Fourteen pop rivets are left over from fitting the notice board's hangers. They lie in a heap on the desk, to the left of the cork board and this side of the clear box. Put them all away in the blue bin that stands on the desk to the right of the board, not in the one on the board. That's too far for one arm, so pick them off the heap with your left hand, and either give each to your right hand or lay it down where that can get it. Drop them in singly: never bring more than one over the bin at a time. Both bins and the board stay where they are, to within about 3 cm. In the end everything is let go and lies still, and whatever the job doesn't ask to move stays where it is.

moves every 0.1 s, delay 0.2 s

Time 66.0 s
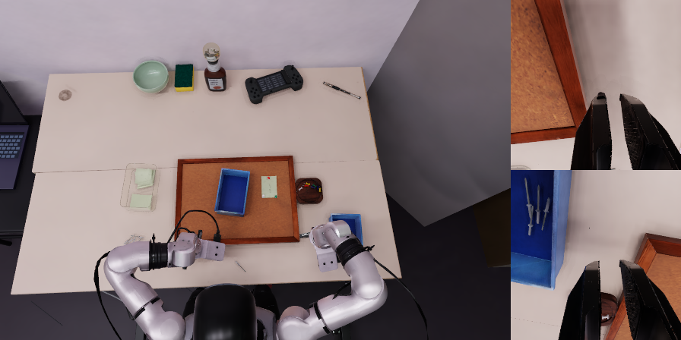C569 R546760293509599510403511479015e560692258 L455769284499600499492499400010e423705270

R459506489498490501500 L467500508500487499500
R459506490497491501500 L467500507500487499500
R460507489497491501500 L471500506500487500500
R460507489497491501500 L474500506500487500500
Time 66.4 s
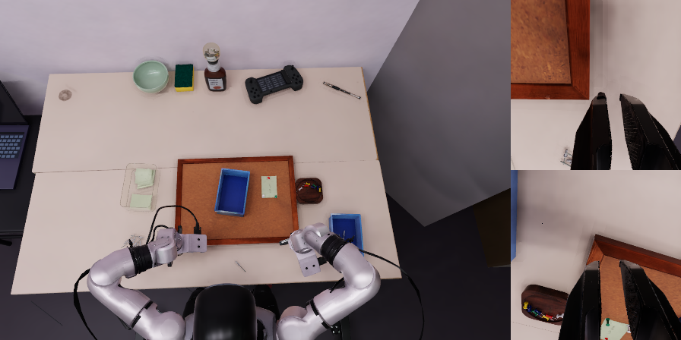C569 R531762289507599509406509466015e556691263 L442769286500600498510498400010e416701263

R461507489498492501500 L477500505500487500500
R461506489497490501500 L472500506500484499500
R462506489497488502500 L468500507500481499500
R461506489497487502500 L465500508500479499500
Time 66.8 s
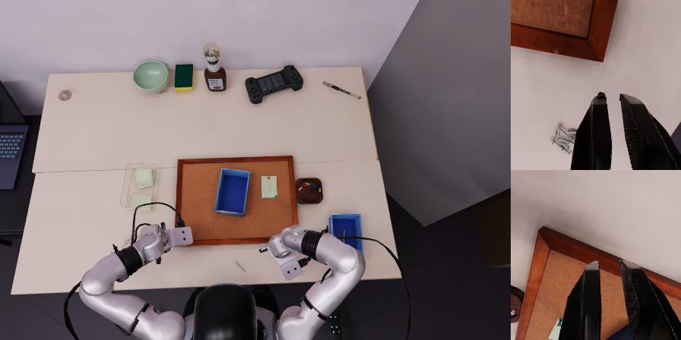C569 R515764285505600506412507452015e546691272 L431768288500600499529499404010e413701258

R462506491497488502500 L466500507500479499500
R475504494498492501500 L478500504500486499500
R479503496499494501500 L480499504500487500500
R479503495498493502500 L481499504499487499500
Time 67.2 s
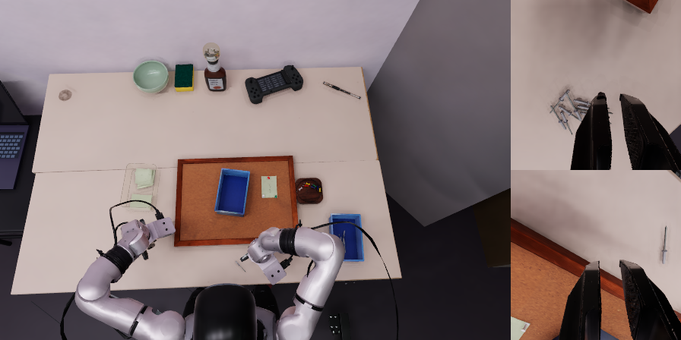C569 R504766282503600503420504440015e538693278 L420768291500600499548499412010e412701255

R476504494498492502500 L478500504499486499500
R484503496499495501500 L486501503500491499500
R487502496499496501500 L490501502500494499500
R489502497499497501500 L492501502500495499500
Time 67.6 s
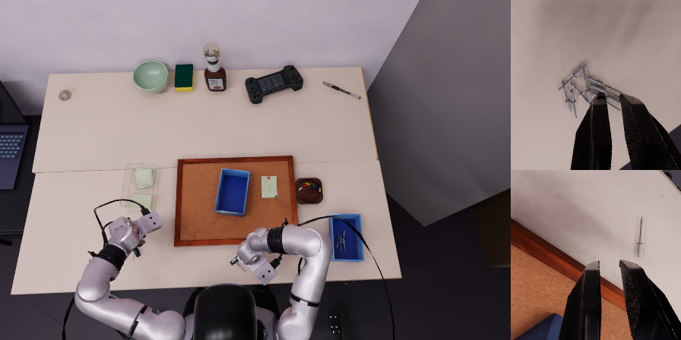C569 R496767280501600502426502433015e531694280 L413768292500600499561499421010e411701255

R488503497499497500500 L491500502500495500500
R490503496499497500500 L492501502500495500500
R491502497 L493501501500496499500
R492501497499498501500 L494501501500496499500
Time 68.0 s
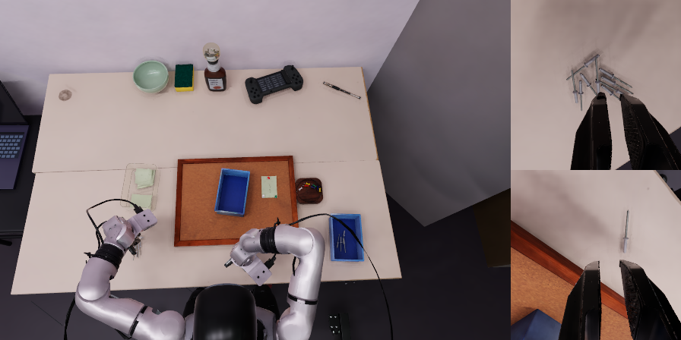C569 R492768279501600502429502430015e528695281 L410768293500600499566499425010e411701255

R491502497499498501500 L494501502500496499500
R492502497499498500500 L494501501499496499500
R495502498 L497501501
R498501499
